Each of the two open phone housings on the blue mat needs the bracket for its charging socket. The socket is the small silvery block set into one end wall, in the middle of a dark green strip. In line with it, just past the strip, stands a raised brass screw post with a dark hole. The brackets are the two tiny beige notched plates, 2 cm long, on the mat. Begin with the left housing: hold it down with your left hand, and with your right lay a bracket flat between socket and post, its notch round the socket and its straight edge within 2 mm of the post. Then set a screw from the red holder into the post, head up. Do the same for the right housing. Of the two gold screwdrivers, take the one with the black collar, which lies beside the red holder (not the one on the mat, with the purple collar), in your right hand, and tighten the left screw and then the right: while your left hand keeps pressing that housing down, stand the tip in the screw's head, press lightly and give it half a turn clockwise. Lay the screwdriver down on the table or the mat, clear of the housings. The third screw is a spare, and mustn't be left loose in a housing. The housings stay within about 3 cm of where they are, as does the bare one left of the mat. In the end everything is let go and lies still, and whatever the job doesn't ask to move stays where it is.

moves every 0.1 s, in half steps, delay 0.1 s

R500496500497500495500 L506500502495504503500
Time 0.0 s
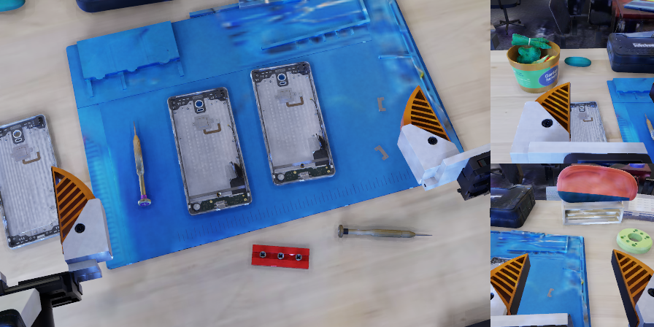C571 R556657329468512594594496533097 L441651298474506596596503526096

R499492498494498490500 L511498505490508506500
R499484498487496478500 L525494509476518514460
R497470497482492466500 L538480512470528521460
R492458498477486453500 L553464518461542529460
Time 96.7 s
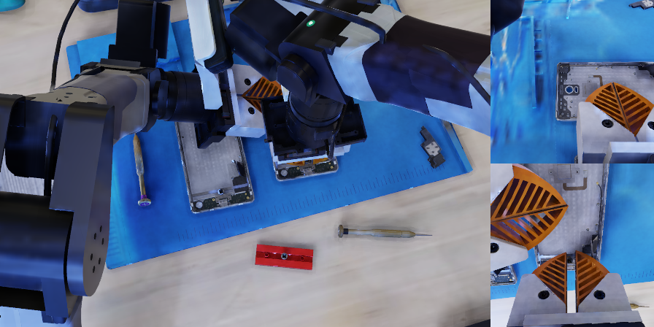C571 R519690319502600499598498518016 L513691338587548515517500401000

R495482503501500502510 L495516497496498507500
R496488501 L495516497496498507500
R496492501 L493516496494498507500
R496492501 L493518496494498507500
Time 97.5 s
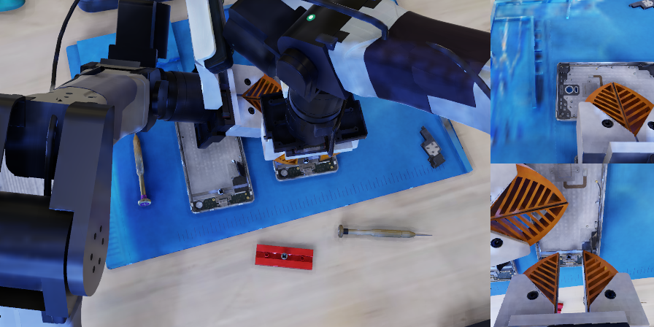C571 R519688319501600499598499518025 L513691338587548515517500401000

L495516497496498507500
L495516497497498505500
L493516496496498507500
L493518496494498507500
R498492499 L493518494494498507500
R498484499 L493518496494498507500
R504470493500486500500 L493518494494498507500
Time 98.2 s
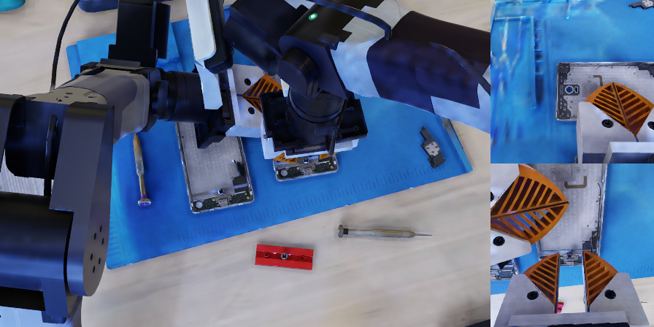C571 R518688319501600500598499518025 L513691338587548515517500401000

R510460484498474499500 L493518494494498507500
R521466466498442499500 L496512499494498507500
R531478454499418498500 L499506504494498507500
R540494436497390497500 L501490511494498507500
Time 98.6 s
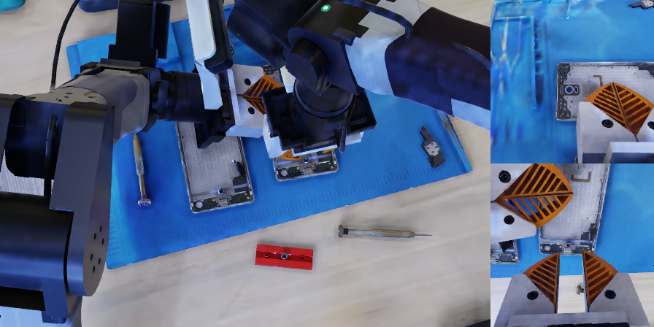C571 R519680318498600502593501536025 L513691338587548515517500401000

R551510423496372493500 L504476518497498505500
R554516421494362490500 L504458518498498506500
R550514426496360493500 L504442516
R542514436498372493500 L496426509502498501500
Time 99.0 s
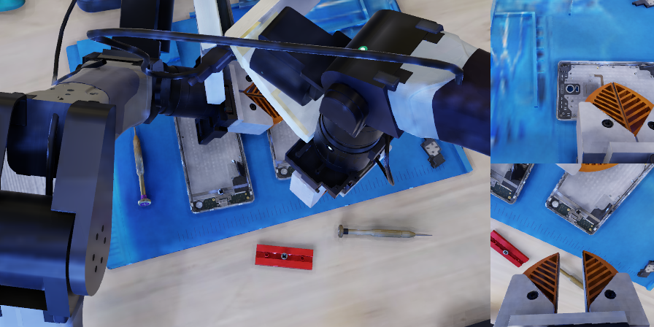C571 R526680307499600501554499584025 L513691339584552514518497402000

R538514444497386495500 L491412504505496497500
R527518460495418495500 L465402483509492490500
R520522470495444495500 L445396465512488485500
R512526476495468495500 L415402445513482481500
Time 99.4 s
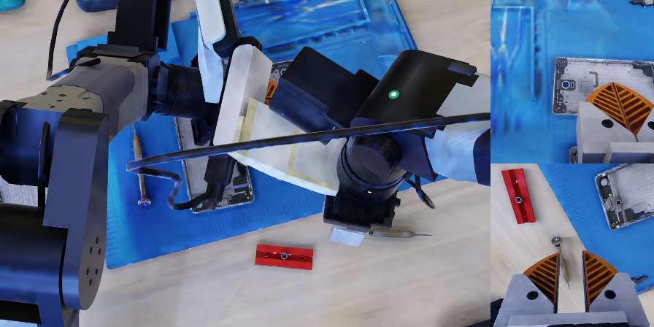C571 R530680301498600502515498599025 L510688336583555514521494402000

R508530477495482495500 L404404440519480476500
R505526483497490495500 L407402436524482473500
R504522486497494497500 L411400437527486474500
R505520489 L428404450531492475500
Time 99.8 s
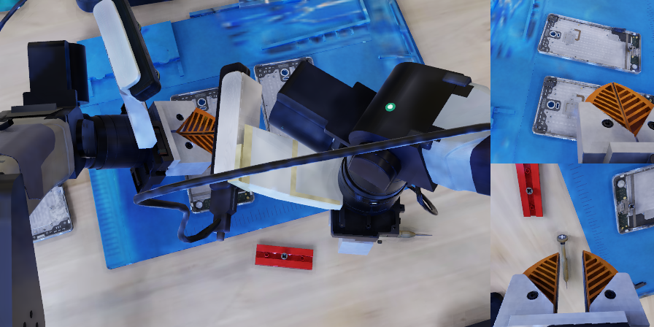C571 R530681300500600501505499600025 L489683322581551529538491408000

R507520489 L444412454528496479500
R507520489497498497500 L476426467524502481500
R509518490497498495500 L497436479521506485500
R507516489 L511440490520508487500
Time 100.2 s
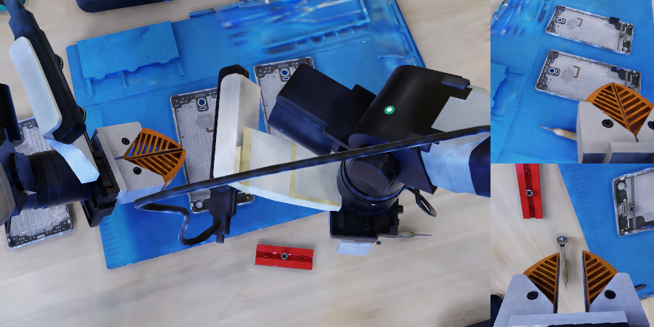C571 R530682299500600501505499600025 L480679317581547535543493410000

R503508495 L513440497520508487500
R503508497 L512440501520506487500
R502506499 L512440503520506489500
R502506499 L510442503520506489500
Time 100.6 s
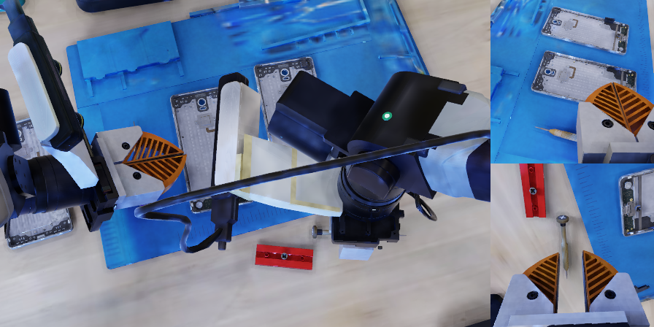C571 R531684298501600501504499600025 L481678316582545535542494409000

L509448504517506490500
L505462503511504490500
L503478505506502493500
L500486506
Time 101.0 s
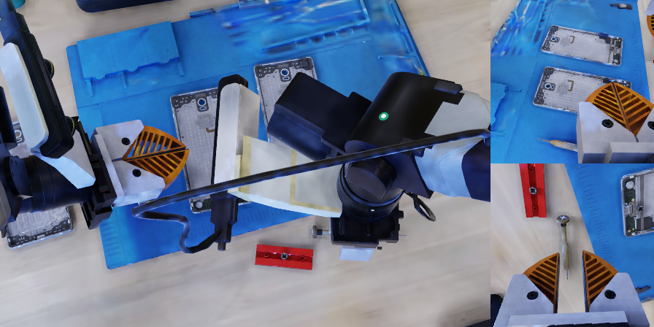C571 R531684298501600500504500600025 L482673315585539535540497408000

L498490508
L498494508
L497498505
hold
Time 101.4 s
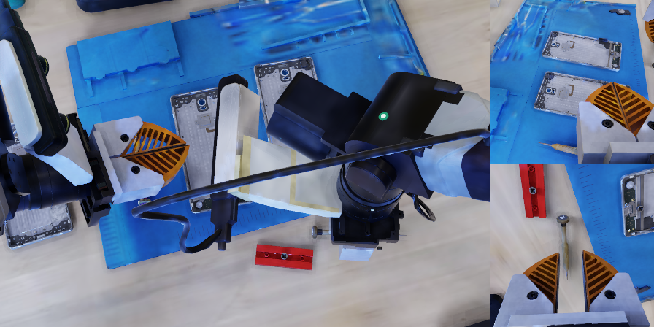C571 R531684298501600500504500600025 L482671316585538536539498408000

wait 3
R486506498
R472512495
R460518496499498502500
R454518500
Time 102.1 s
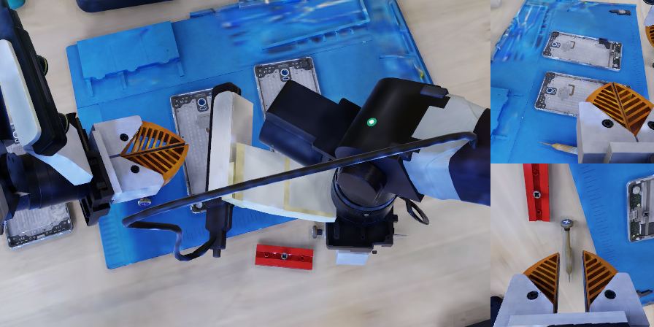C571 R529687297504600499501501600025 L482671316585538536539499408000

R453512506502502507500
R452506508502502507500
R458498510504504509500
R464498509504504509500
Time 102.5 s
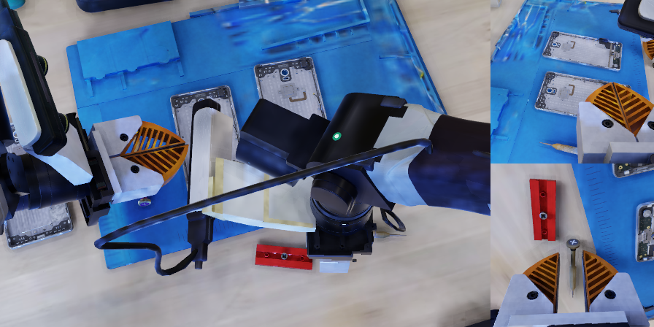C571 R525691296504600499500501600025 L482671316585538536539499408000

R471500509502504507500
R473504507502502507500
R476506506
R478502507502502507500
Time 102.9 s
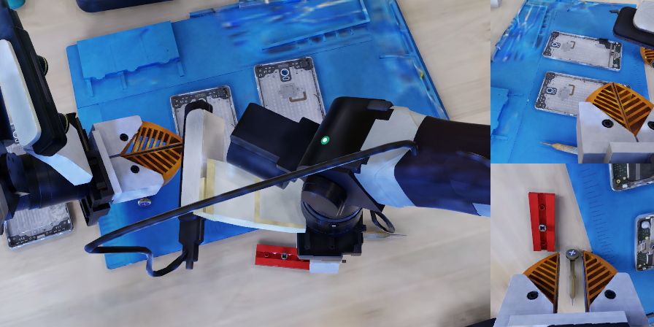C571 R523692296503600500501500600025 L482671316585538536539499408000

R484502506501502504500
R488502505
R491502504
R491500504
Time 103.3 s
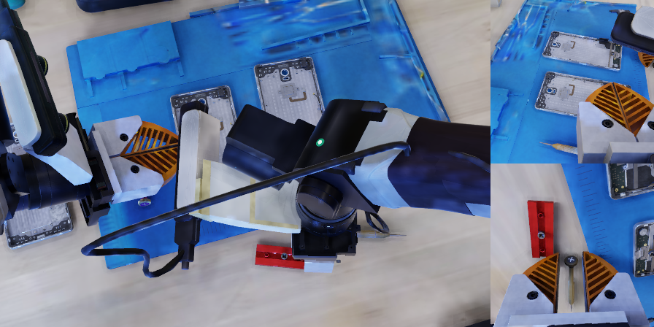C571 R522693297503600500501500600025 L482671316585538536539499408000

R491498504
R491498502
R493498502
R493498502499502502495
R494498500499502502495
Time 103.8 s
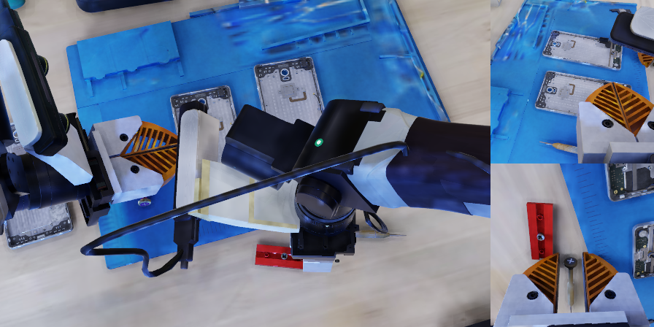C571 R522693297502600500501500600024 L482671316585538536539499408000

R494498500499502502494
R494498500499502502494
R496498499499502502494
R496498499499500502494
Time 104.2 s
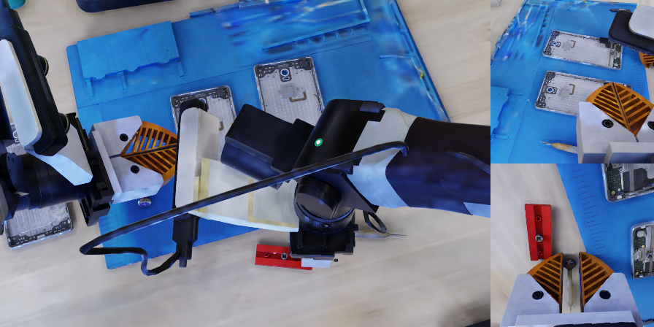C571 R521693297502600501502499600015 L482671316585538536539499408000

R496498499499500502494
R496498499499500502495
R496498499499500502495
R496498499499500502507
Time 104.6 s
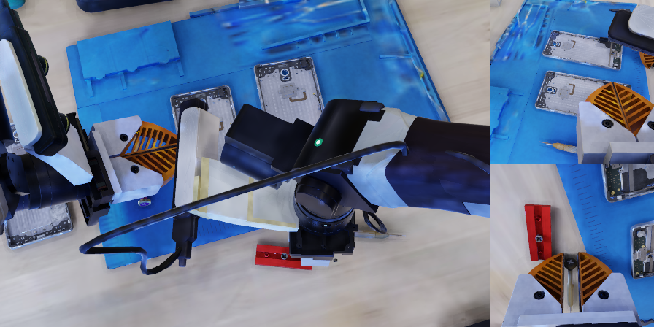C571 R521693297502600500502499600014 L482671316585538536539499408000

hold
hold
hold
R500484500
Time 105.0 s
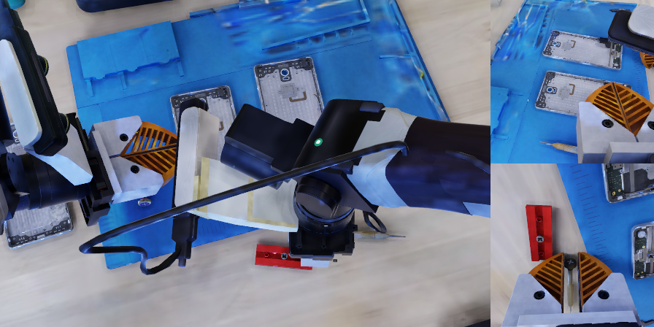C571 R521693297502600500502500600014 L482671316585538536539499408000

R499472502
R491454518502516501500
R486440536502534501500
R475448570501570498500
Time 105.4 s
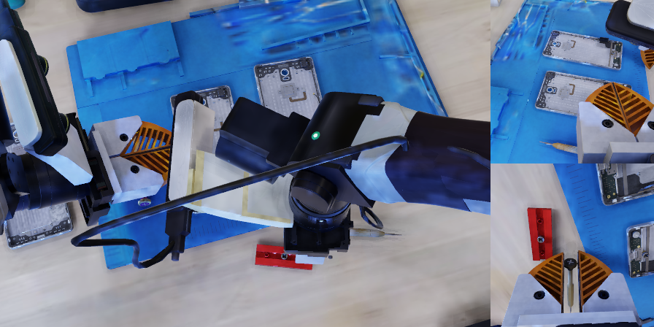C571 R518688299499600500506500600015 L482671316585538536539499408000

R471468596499598496500
R472494608494620490500
R472506608494628490500
R479504589494614490500 L518502488501490498500
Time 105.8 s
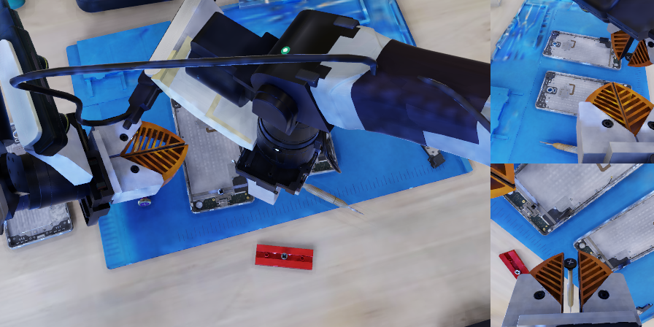C571 R509684314497600501549500587015 L482671316585538536539499408000

R483500572498600493500 L533504478501482498500
R501500537496566493500 L566508453501462496500
R513500514496540491500 L587502453504446493500
R520502501496520491500 L602496467508430492500
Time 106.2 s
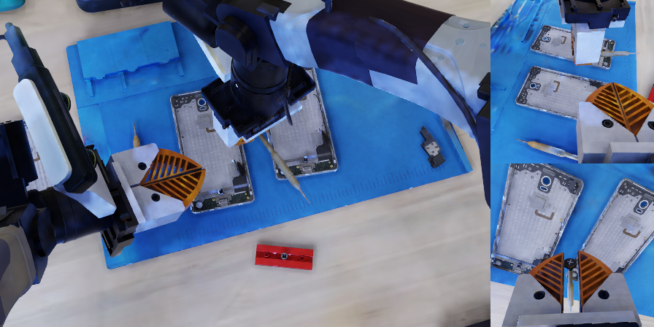C571 R504684326497600500583502556015 L492677304581541543548497412000

R521504499498510491500 L602480496514416487500
R518504503500506494500 L592464535519412484500
R515504504502504494500 L568450574520408478500
R515504504502502494500 L533444610520418478500
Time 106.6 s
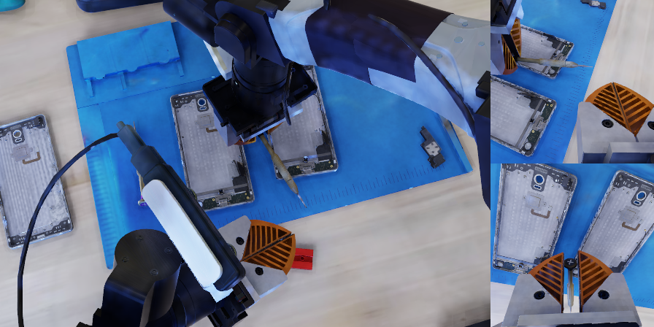C571 R504684325498600499585502553015 L515682295569545557563501423000

R513504505502502494500 L516442622520436478500
R512504503 L508432618522454479500
R508504502 L517442591517472482500
R504502501 L511458554512484485500
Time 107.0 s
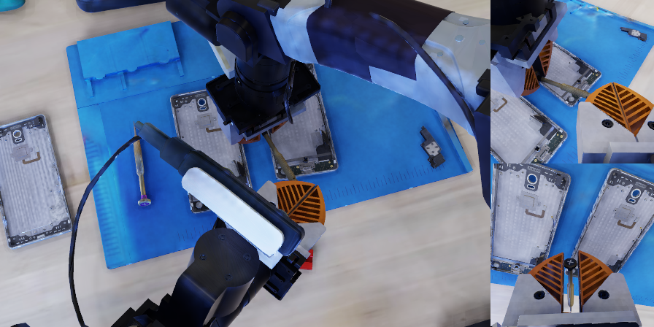C571 R506684326500600499586500552015 L519679310556539573579502439000

L504472532509488488500
L497478518506490491500
R501500498 L498480516506492491500
R500490500 L498478514506492491500
